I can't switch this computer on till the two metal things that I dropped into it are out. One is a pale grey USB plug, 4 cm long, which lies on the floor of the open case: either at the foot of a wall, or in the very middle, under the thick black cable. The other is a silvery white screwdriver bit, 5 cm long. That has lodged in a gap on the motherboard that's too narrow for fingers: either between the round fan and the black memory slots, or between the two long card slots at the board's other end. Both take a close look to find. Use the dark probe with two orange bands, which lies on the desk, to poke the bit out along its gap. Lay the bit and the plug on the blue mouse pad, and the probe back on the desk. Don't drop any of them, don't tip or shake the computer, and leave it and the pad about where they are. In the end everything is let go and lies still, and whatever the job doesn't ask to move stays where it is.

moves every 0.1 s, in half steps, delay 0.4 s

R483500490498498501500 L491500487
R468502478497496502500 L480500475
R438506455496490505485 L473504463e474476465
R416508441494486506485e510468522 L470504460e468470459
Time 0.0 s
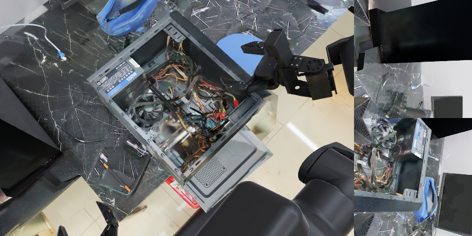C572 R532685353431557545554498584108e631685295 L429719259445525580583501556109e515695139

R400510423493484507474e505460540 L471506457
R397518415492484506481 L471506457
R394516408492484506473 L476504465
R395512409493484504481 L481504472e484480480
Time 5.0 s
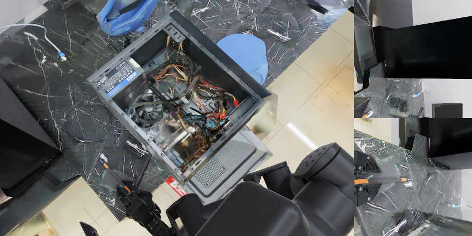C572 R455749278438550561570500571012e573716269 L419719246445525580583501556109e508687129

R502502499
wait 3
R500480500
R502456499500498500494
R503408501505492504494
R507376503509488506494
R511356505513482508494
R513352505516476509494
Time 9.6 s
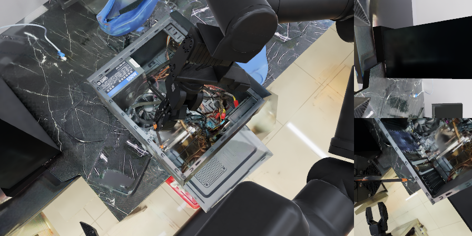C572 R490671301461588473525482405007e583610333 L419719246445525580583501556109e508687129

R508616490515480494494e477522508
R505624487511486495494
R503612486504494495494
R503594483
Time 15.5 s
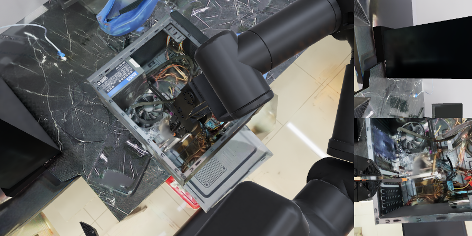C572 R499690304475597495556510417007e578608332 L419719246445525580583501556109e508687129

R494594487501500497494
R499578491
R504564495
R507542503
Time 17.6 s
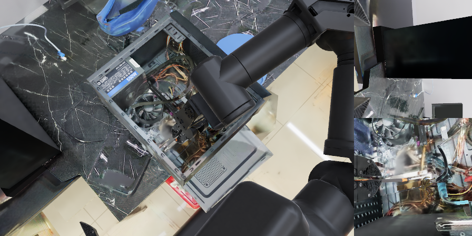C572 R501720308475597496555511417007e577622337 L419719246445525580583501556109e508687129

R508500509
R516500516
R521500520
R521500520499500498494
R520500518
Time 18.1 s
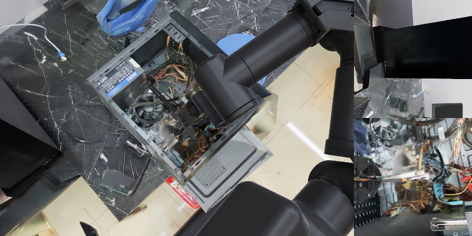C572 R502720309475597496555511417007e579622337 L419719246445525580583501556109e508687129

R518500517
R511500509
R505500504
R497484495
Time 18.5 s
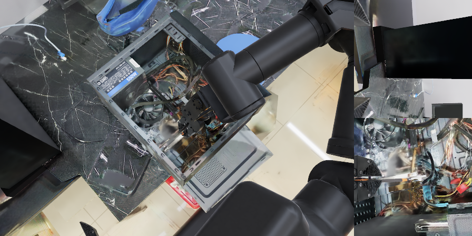C572 R506720313476597495556510417007e584623337 L419719246445525580583501556109e508687129

R492468488
R477438484
R471416479
R464406479
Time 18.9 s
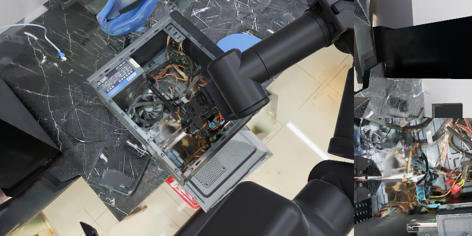C572 R508719314476597495555509417007e587623337 L419719246445525580583501556109e508687129

R465408477
R470422481e480460485
R474434486
R482454491
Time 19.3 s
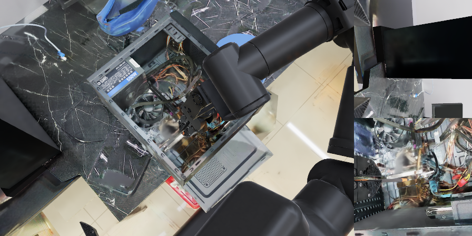C572 R505707309477597494555508417007e583616335 L419719246445525580583501556109e508687129

R488468493
R495486496
R497494499
hold
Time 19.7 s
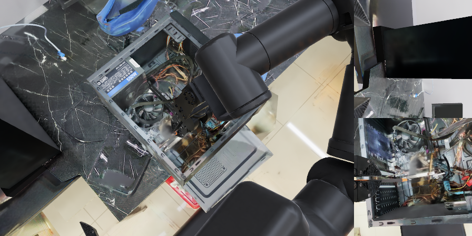C572 R500693305476597495555509417007e579608333 L419719246445525580583501556109e508687129

hold
R498490501495506503494
R498480504489512505494
R492464510478526510494
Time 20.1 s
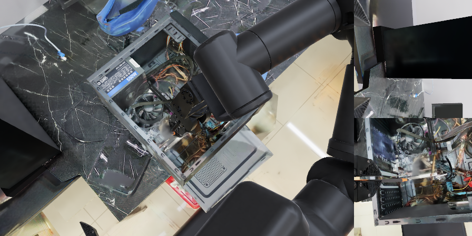C572 R499690304476597495555510417007e579607332 L419719246445525580583501556109e508687129

R491452511470534513494
R488444518465542516494
R487440516461548517494
R477442513460550520494
R468446507463548520494
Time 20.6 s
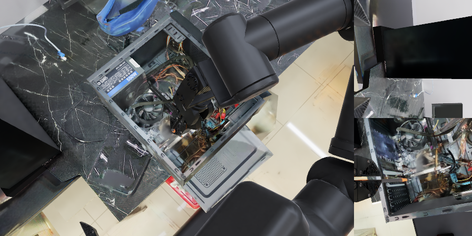C572 R499685305471595487544501410007e585609332 L419719246445525580583501556109e508687129

R459458494462548519494
R451468485461548517494
R446488474460544515494
R439502467457542515494
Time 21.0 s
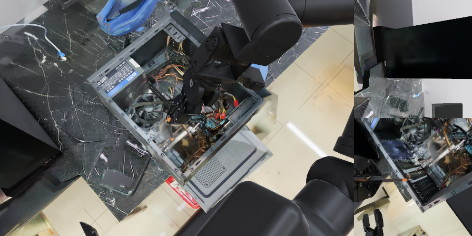C572 R495673306453584474514478403007e597613332 L419719246445525580583501556109e508687129

R436520459455540511494
R436532456453540510494
R444546456451538509494
R450554459450536508494e480550516
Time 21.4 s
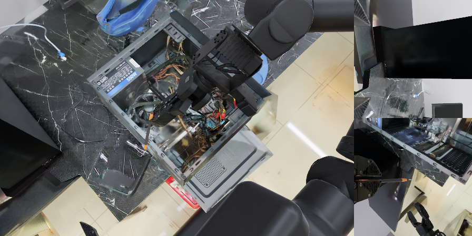C572 R483666302432568471487450414007e604620332 L419719246445525580583501556109e508687129

R457558461448536506494e469552519
R461556461447536507494
R472556466448536506494
R481558469449536503494
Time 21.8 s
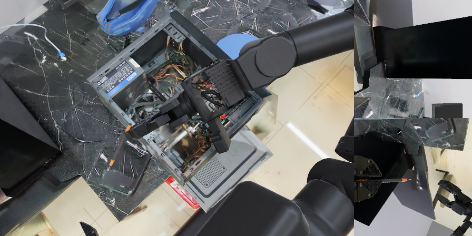C572 R469671295417550474471423443007e604628334 L419719246445525580583501556109e508687129

R488556472448536501494
R493550471448536501494
R498542475450536500494
R502536474448534499494
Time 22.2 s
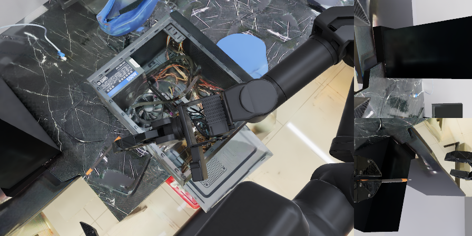C572 R460680290408535484467407485007e595638338 L419719246445525580583501556109e508687129

R505526479445532501494e477622472
R508522483443532502494
R514522488442532500494
R515516487442532500494
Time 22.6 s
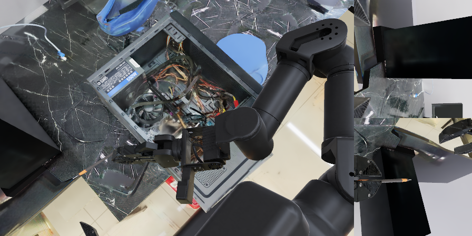C572 R459689288405531499470409529007e583653338 L419719246445525580583501556109e508687129

R518510490442530503494
R519506489440528507494
R519504489443528509494
R518504488445528511494
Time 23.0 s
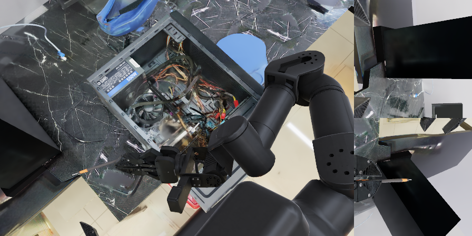C572 R461694285406532509482429568007e581677330 L419719246445525580583501556109e508687129

R513506484455526511494e527546443
R509508484465524512494e517536450
R500516478472524509494
R494526477476528504494
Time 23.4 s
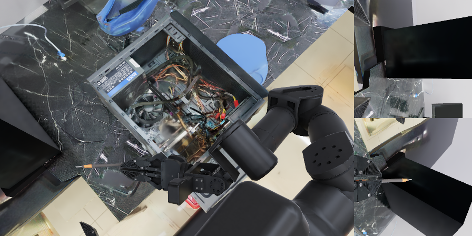C572 R464694283406531515502462592007e586695316 L419719246445525580583501556109e508687129

R484542472479534497494
R478556471479538495494
R473588467479540490494
R472612473477542487494
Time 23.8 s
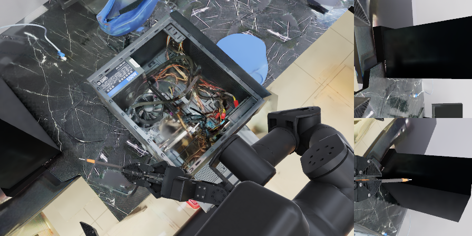C572 R465695281408528528524485596007e588704303 L419719246445525580583501556109e508687129

R479632476480536485494
R485638481483530485494
R493630486487524487494
R495616489490518490494e495502446
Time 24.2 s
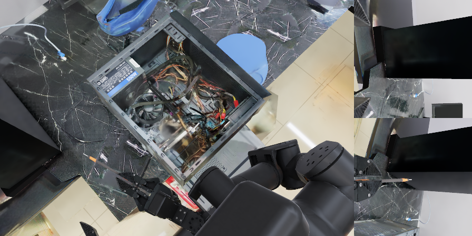C572 R460707278421536550552496585007e578714282 L419719246445525580583501556109e508687129

R496596491493512493494
R499582496494510494494
R500558500498504497494
R500540500
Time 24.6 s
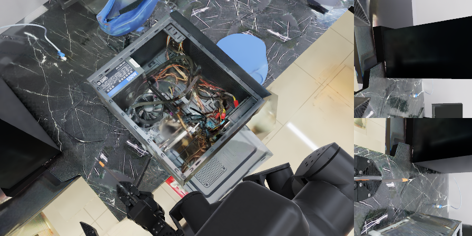C572 R457733276436548560569500573007e575716267 L419719246445525580583501556109e508687129

R501518502
R503508501e495500511
Re495500511
hold
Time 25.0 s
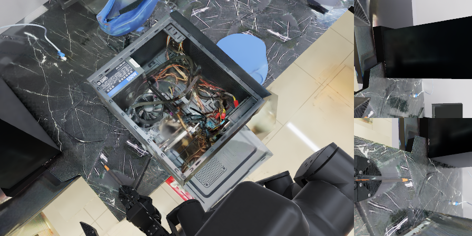C572 R456747275440551562572501569007e574716262 L419719246445525580583501556109e508687129

hold
hold
hold
R499502498
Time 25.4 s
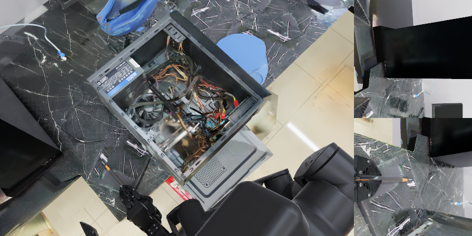C572 R456749275441551562572500569007e574716263 L419719246445525580583501556109e508687129

R499504498
R500502500500500500520
R500502500500500500520
R500502500500500500516
R499502498500500500506
R499500498
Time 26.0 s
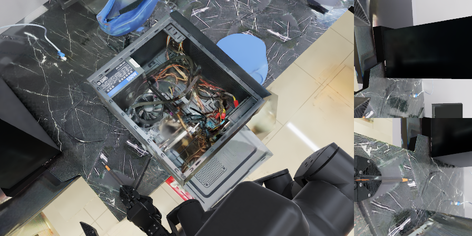C572 R456749275441551562572500569008e574716263 L419719246445525580583501556109e508687129

hold
hold
hold
R500480500
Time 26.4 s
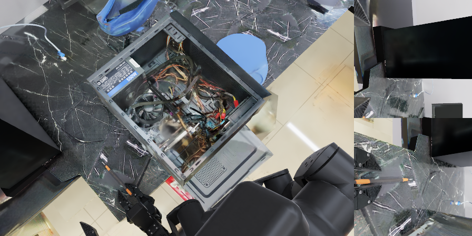C572 R457749275441551562572500569025e574716263 L419719246445525580583501556109e508687129

R500460500
R499424503501494502500
R501396504502488503500e497500531
R502376511503482508500
R505370514504476509500
R508376523507470510500
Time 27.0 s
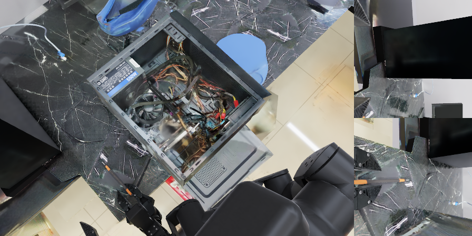C572 R457744274440552561571500570025e574716264 L419719246445525580583501556109e508687129

R511384527508466512500
R515400536508462512500e522486575
R518410541507458510500e529476589
R524426554506460506500
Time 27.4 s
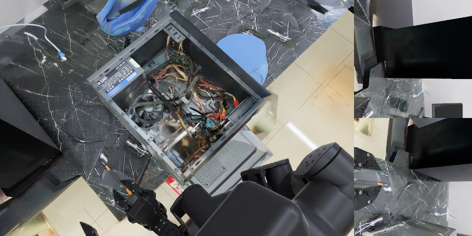C572 R458721274429549551559501581025e574716273 L419719246445525580583501556109e508687129

R524432564506460506500
R528446570508462502500
R532456575509464496500
R537466579509464489500
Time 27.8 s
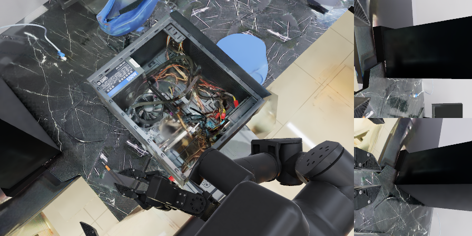C572 R461703278414544526530502595025e579711289 L419719246445525580583501556109e508687129

R538472585512468485500
R543478589516470477500
R549484587519468470500
R554484591524470467500e517368571
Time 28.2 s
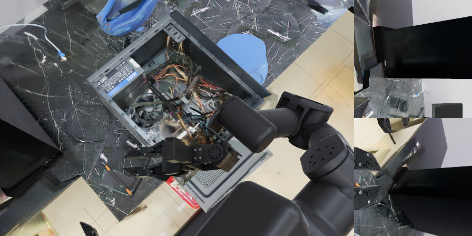C572 R467694287411545497497500600025e589698312 L419719246445525580583501556109e508687129

R562488591527470462500e514360560
R569498584531470457500
R570500576533472456500
R572510560533472456500
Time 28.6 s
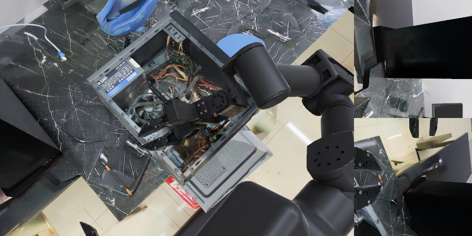C572 R478692302425562480470494595025e595676328 L419719246445525580583501556109e508687129

R576520552533472456500
R571532537528476459500
R568540529523480463500
R560552517516482467500
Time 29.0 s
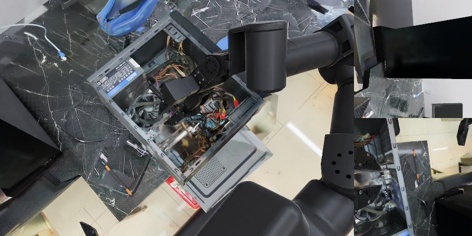C572 R492693317453586481446489584025e596653336 L419719246445525580583501556109e508687129

R554560512514486471500
R547576502510490476500
R540586495508492480500
R529598493505496487500
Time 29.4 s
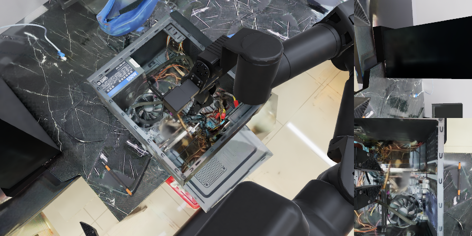C572 R506700325482598493430492571025e596641338 L419719246445525580583501556109e508687129

R520606491502498492500
R516596492498498494500
R511580495
R505554497
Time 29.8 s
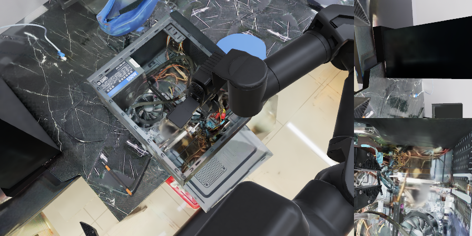C572 R514716326497600501425497566025e594641338 L419719246445525580583501556109e508687129

R505538497
R500518500
R502506499
hold
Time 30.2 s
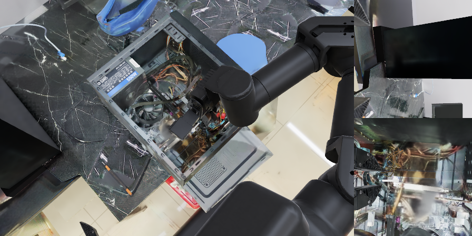C572 R517733325500600501424499565025e592648338 L419719246445525580583501556109e508687129

hold
R498516501
R498532501498502501500
R500546500
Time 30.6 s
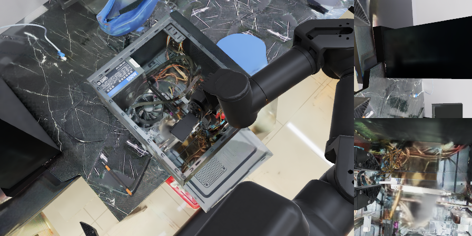C572 R517736325501600500424500565025e592650338 L419719246445525580583501556109e508687129

R501552497496504501500
R501540497
R502528499
R499512498500500500475
R500504500500500500475
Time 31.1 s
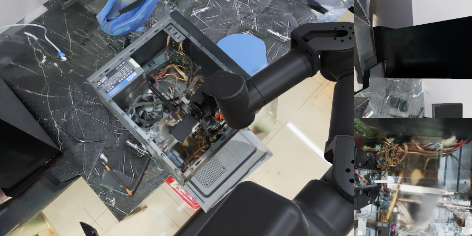C572 R516743326500600500425500566025e591652338 L419719246445525580583501556109e508687129

R502502499500500500484
R503502498
R503502498
R503502498
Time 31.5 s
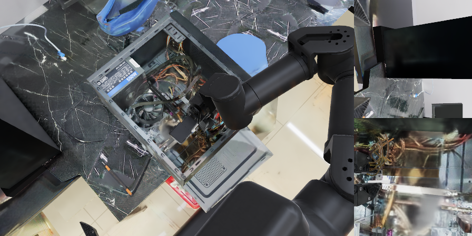C572 R516748326499600499426500567010e591655337 L419719246445525580583501556109e508687129

R503502498
R503502498
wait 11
R502482499
R502462499
R493430507
R492412510
R492402524505506504497
